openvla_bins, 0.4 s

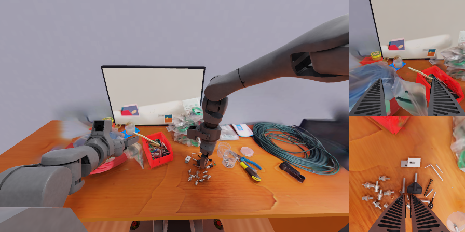R 144 243 693, -1 87 50, 48 -43 76, 12. L -230 100 627, 0 -3 100, 100 0 0, 119. Base. Camera 575, 1 -86 -50

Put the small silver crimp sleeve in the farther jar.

128 129 129 128 128 128 23 128 128 128 128 128 128 253 128 128 128
